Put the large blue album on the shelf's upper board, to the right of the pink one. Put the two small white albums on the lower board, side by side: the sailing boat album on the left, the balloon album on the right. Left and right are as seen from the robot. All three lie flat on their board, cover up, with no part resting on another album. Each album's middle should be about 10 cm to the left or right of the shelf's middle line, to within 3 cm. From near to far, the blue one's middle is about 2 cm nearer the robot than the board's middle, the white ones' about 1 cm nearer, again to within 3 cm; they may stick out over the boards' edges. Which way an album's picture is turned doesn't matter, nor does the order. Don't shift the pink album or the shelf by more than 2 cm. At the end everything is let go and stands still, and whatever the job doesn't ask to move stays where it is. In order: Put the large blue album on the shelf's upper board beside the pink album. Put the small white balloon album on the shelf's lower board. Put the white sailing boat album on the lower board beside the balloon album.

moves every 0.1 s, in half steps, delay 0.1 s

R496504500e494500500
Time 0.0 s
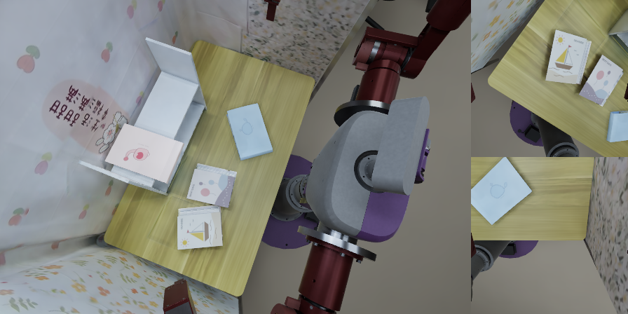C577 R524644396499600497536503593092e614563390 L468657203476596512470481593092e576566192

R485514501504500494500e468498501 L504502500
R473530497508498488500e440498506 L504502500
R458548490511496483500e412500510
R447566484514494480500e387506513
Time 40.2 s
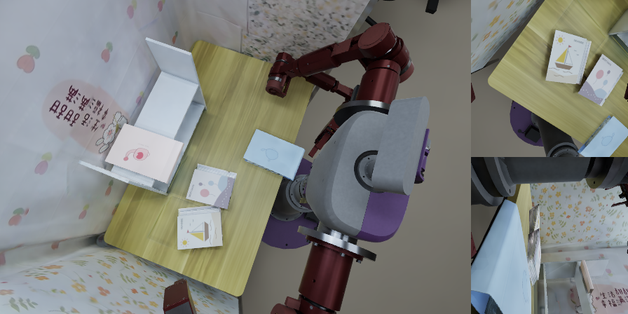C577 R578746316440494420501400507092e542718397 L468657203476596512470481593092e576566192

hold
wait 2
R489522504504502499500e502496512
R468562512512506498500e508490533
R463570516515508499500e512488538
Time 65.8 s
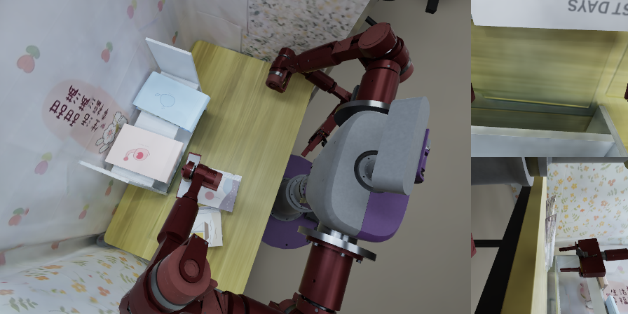C577 R573756318437500423500400500092e544716402 L450747286483598504474500403092e464604220

L501504502
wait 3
L500502500
L500504500
L500504500
L500504500e509494514
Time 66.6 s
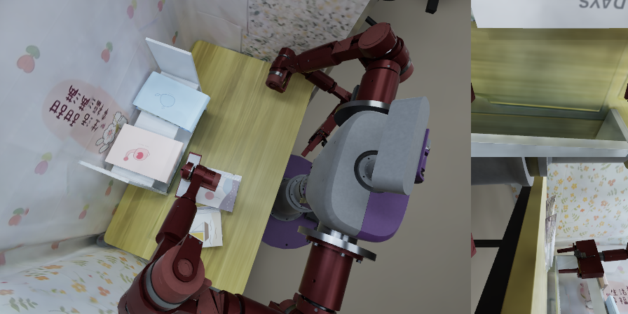C577 R573756318437500423500400500092e544716402 L450747286483598505473500404092e463605221

L500506500e512492515
L498504501
L500504500
L500504500
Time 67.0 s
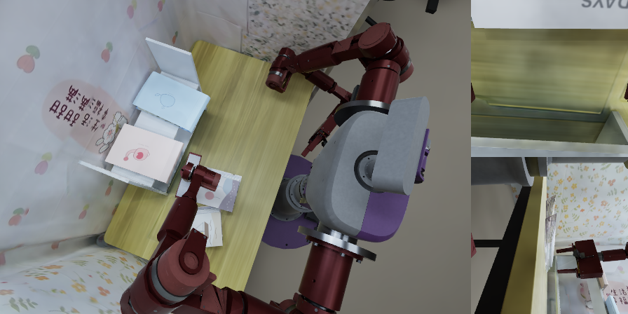C577 R573756318437500423500400500092e544716402 L449748286483598505473500404092e464605222

L500506500
L500506500
L500506500
L500504500e509496512
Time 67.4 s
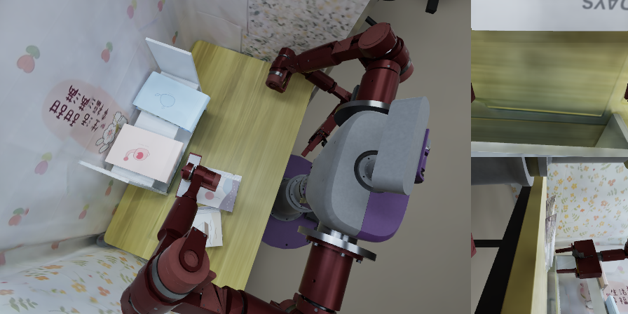C577 R573756318437500423500400500092e544716402 L449749286483598505473500404092e464605223

L500504500e509496512
L500504500
L500506500
L500506500
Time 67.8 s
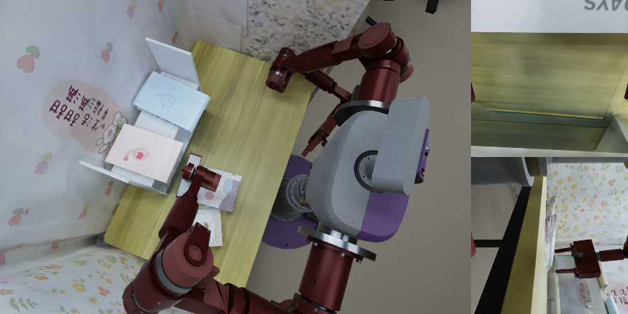C577 R573756318437500423500400500092e544716402 L450751286483598505473500404092e464605224

L500506500
L500504500
L500504500
L500506500
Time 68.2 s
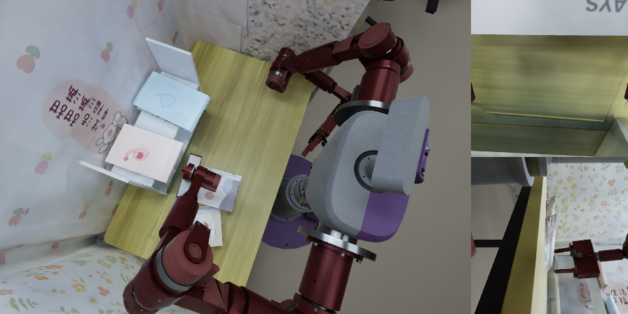C577 R573756318437500423500400500092e544716402 L450751286483598505473500404092e464606225

L500506500
L500504500
L500504500
L500506500
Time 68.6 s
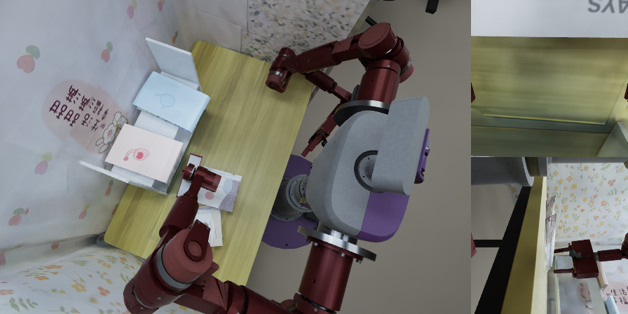C577 R573756318437500423500400500092e544716402 L450753286483598505473500404092e464606225

L500506500
L500504500
L500504500
L500506500
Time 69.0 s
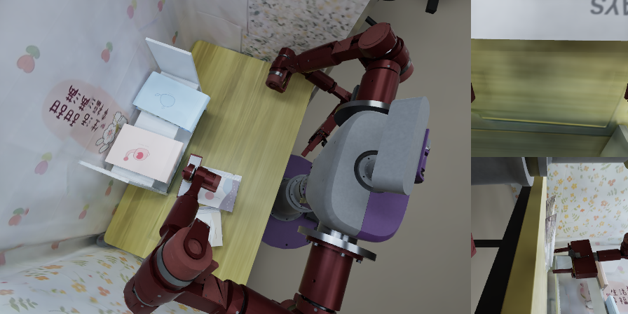C577 R573756318437500423500400500092e544716402 L450753286483598505473500404092e464607225

L500506500
L500506500
L500506500
L500504500
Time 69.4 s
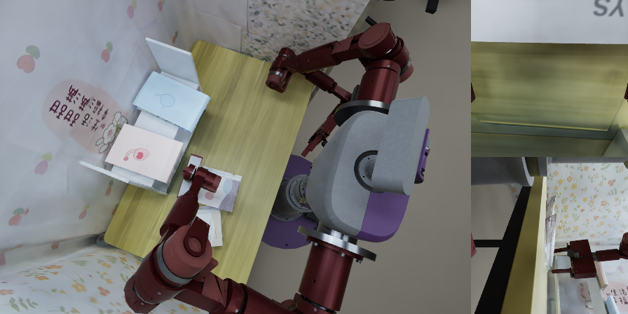C577 R573756318437500423500400500092e544716402 L450755286483598505473500404092e464608226

L500504500
L500504500
L500506500
L500506500
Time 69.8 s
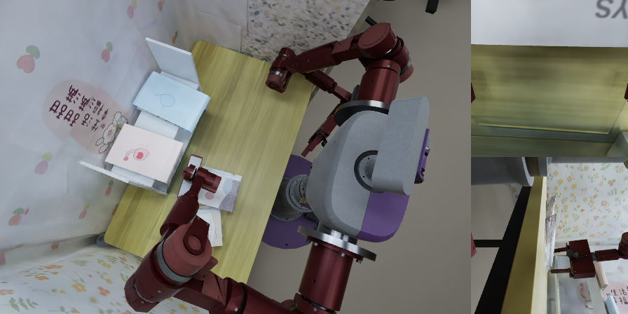C577 R573756318437500423500400500092e544716402 L450756286483598505473500404092e464608226

L500506500
L498504501
L500504500
L500506500
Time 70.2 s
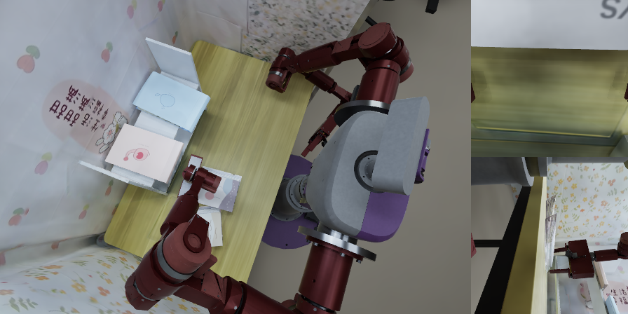C577 R573756318437500423500400500092e544716402 L449756286483598505473500404092e463609227

L500506500
L500506500
hold
hold
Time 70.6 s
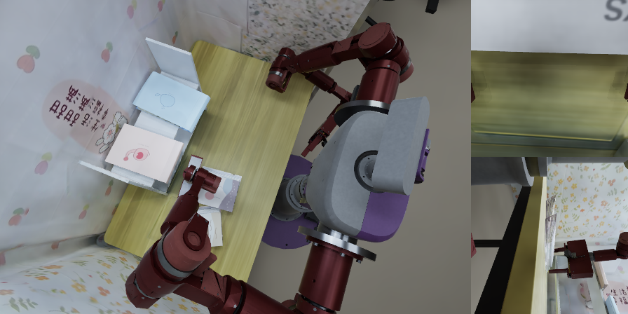C577 R573756318437500423500400500092e544716402 L449757286483598505473500404092e463609227

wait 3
L512500498
L524500495499498496500
L522500496
L522500496500494496500
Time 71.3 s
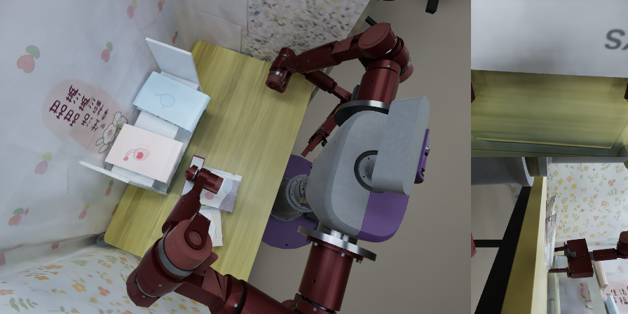C577 R573756318437500423500400500092e544716402 L453758286485599505475501403092e464609227

L526500494499492492500
L529500493496492491500
L530502495498490490500
L528502496499490492500
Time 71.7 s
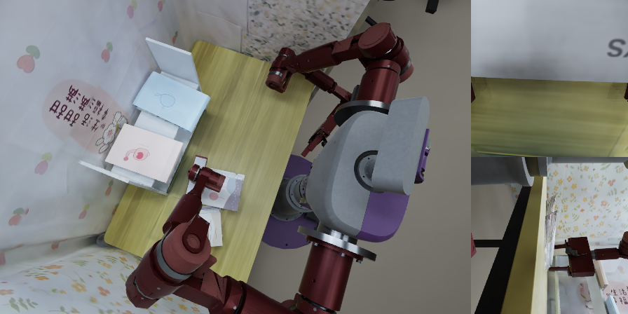C577 R573756318437500423500400500092e544716402 L458757285490599502480500402092e463610227

L520500497498494494500
L522500496500494494500
L526502496500492494500
L528502496500492494500e510492509
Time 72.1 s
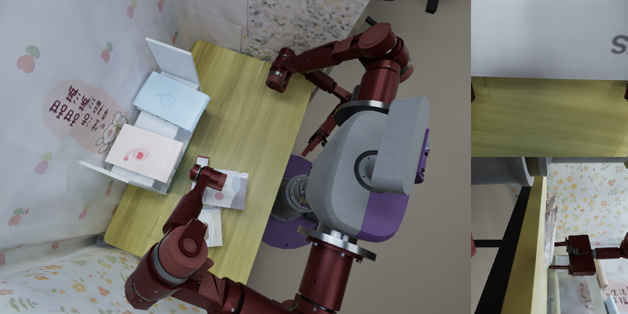C577 R573756318437500423500400500092e544716402 L463758284495600501486500401092e463610226

L528500496500492494500e511490511
L530500495498492494500
L528500496499492496500
L516500498501494497500
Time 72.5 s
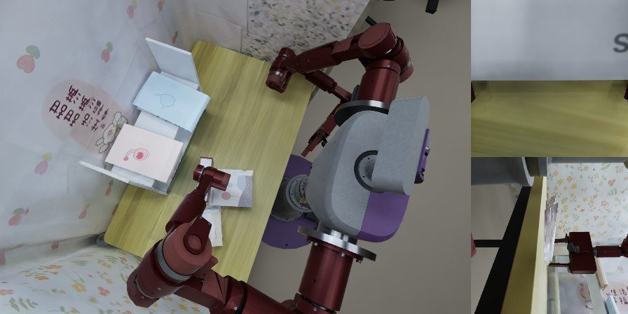C577 R573756318437500423500400500092e544716402 L469758282499600500492500400092e464609228

L516500496499494498500
L524500495500492500500
L526500496500494500500
L507490497
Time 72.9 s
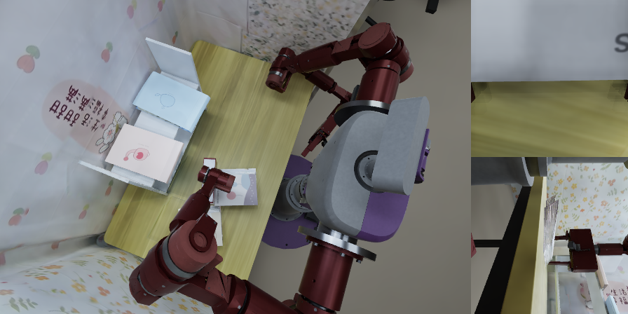C577 R573756318437500423500400500092e544716402 L473758282499600500497500400092e466607228

L491480499
L492448501
L498420501
L498446501
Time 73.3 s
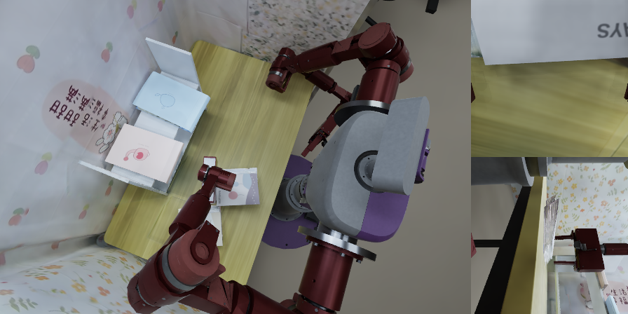C577 R573756318437500423500400500092e544716402 L473748282500600500497500400092e467603225

L498484501
hold
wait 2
L499500498500496500500e500500500
L502502493500490500500e501498497
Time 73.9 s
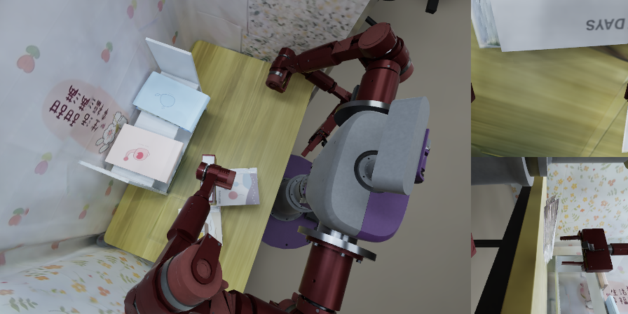C577 R573756318437500423500400500092e544716402 L473746282500600501498501400092e468600222

L504502488500482500500e503494497
L506502483500474500500e504492494
L508502477501468502500e504490494
L512502474501462502500e505488492
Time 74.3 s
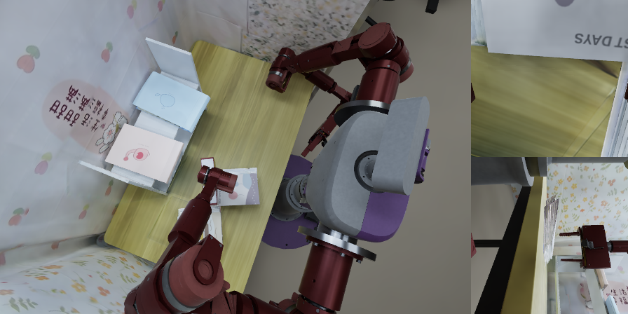C577 R573756318437500423500400500092e544716402 L475747278499600500517501401092e468599222

L513502472500460500500e505488492
L512502470500458500500e506488493
L514502469500456500500e508486493
L514502469500458500500e508488493
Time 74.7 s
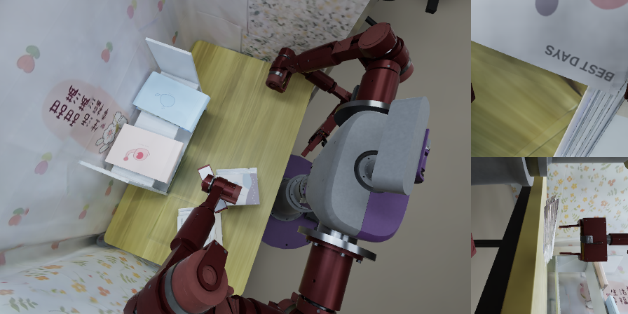C577 R573756318437500423500400500092e544716402 L478747272500600500548500412092e469596220

L515502471500462500500e505488492
L512502474500466500500e506490493
L511500479500472500500e504490494
L509500484500480500500e504494494
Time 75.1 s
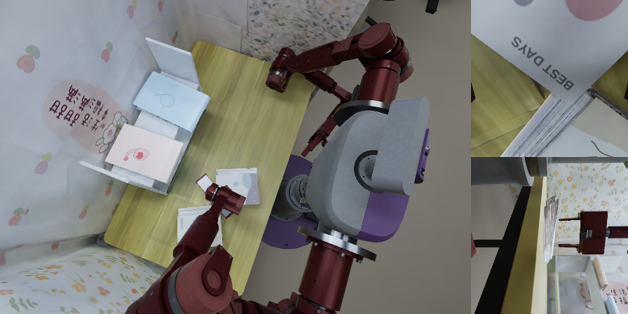C577 R573756318437500423500400500092e544716402 L481748266500600500569500427092e470594219

L505500490500488500500e503496497
L500500496e501498497
hold
hold
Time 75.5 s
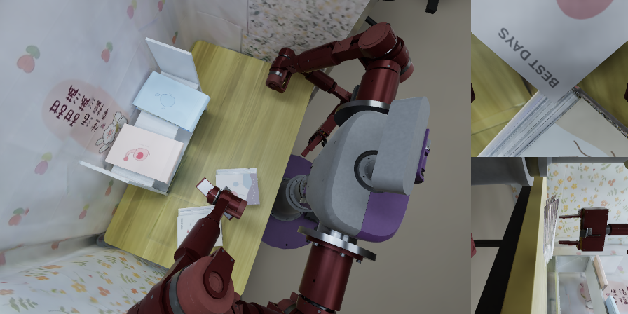C577 R573756318437500423500400500092e544716402 L481748265500600500572500431092e468597219

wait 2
L498522501e484520504
L498562501e456560515
L504572499e453570516
L506538498e476538509
L502508499
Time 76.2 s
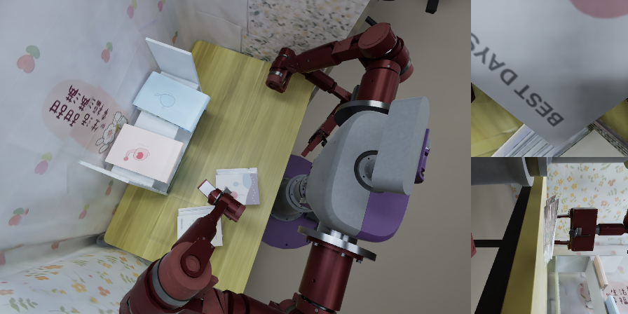C577 R573756318437500423500400500092e544716402 L482758265500600500572500431092e464603221

hold
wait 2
L509500507
L517500517
L520500518
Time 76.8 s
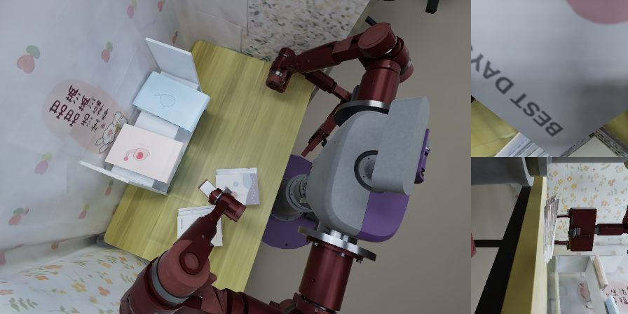C577 R573756318437500423500400500092e544716402 L483758267500600500573500431092e464604222

L520500518502500499500
L520500518501502497500
L522500517
L522500519502502499500e516496524
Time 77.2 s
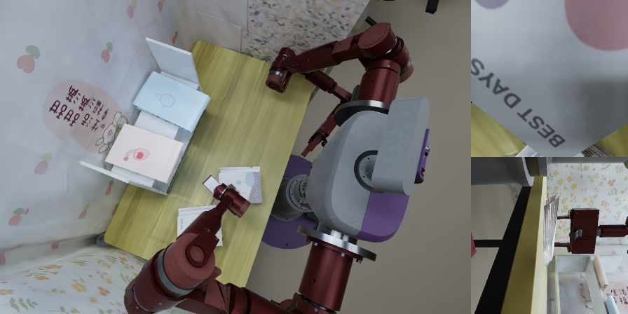C577 R573756318437500423500400500092e544716402 L487758270500600500572500431092e466604225

L522500519e518494523
L522500517502502499500
L521500516
L522500517501502497500
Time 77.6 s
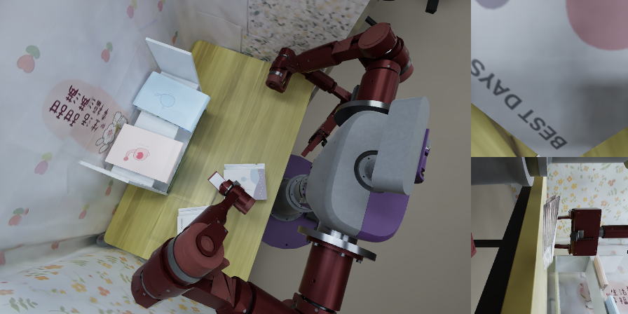C577 R573756318437500423500400500092e544716402 L492758274501600502572500430092e468605229

L522500519
L522500519502502499500
L524500517
L524500517501502497500
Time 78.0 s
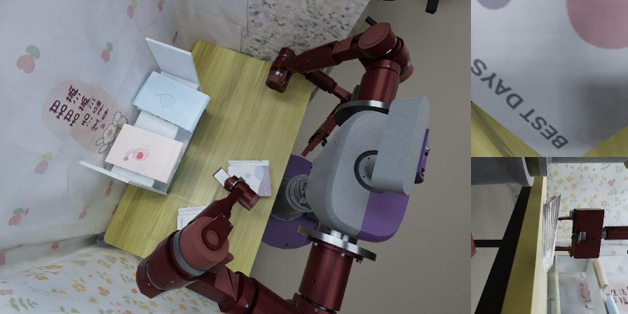C577 R573756318437500423500400500092e544716402 L496758278502600503571500429092e469605232

L522500517
L520500518502502499500
L524500519
L524500517501502497500e498512507
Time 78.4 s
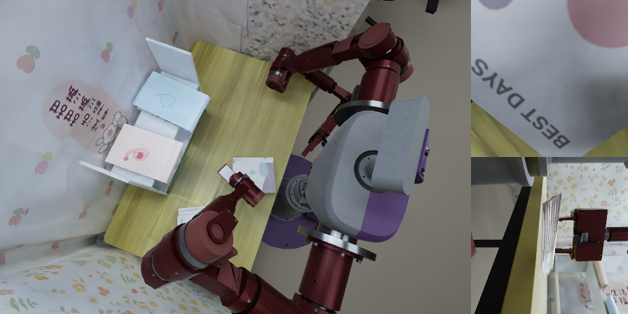C577 R573756318437500423500400500092e544716402 L501758281503600503570500428092e470606235

L522500517e495514504
L522500517502502499500
L522500519502504499500
L524500519
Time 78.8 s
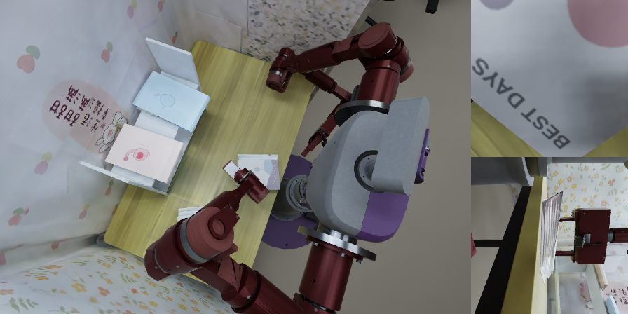C577 R573756318437500423500400500092e544716402 L506758286504600505568501427092e471608238

L522500517501502497500
L524500517
L524500517503502497500
L524500517e498510507
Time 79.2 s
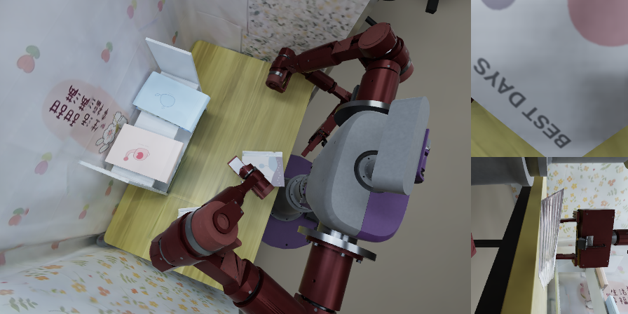C577 R573756318437500423500400500092e544716402 L510758289506600506567500426092e472609240

L521500516502502499500
L524500517501504497500
L524500517
L522500517502502499500
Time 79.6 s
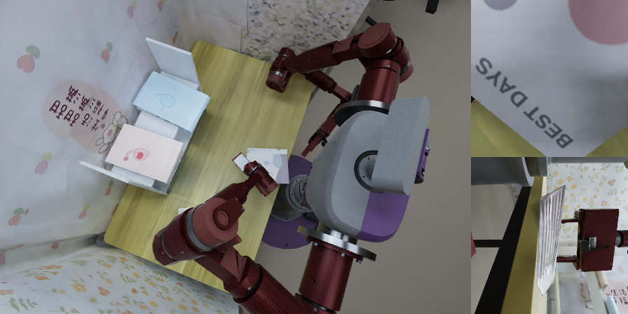C577 R573756318437500423500400500092e544716402 L515758292507600507565500424092e473611242

L524500517504504499500
L524500517503504497500
L524500517
L524500517501504497500
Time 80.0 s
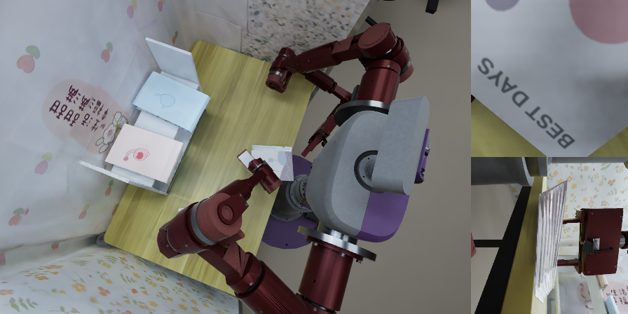C577 R573756318437500423500400500092e544716402 L520758296509599508564501423092e474613245

L525498516503504497500
L524498517503504497500
L523500515
L523500515501504497500
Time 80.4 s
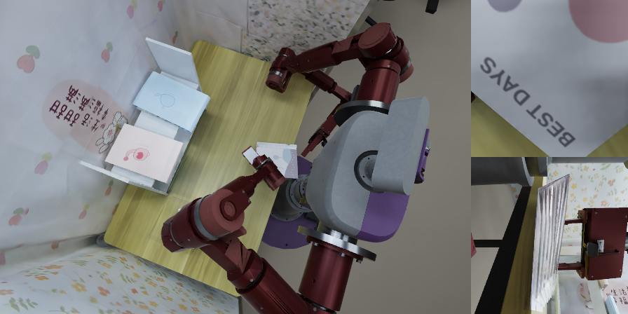C577 R573756318437500423500400500092e544716402 L524757299511599509562501421092e475614247

L525500516502504495500
L523500515503504497500
L505490502
L492480490
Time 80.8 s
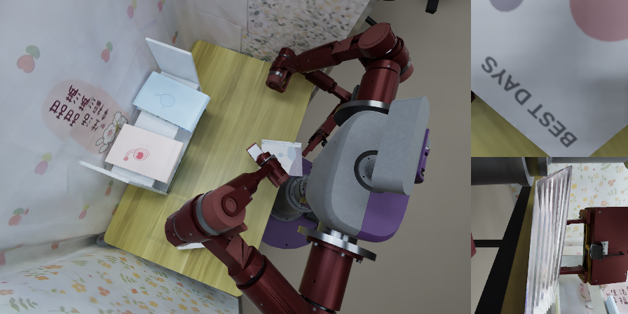C577 R573756318437500423500400500092e544716402 L529757302514598511559501420093e476614247

L491448493
L497420499
L496448501
L496488500
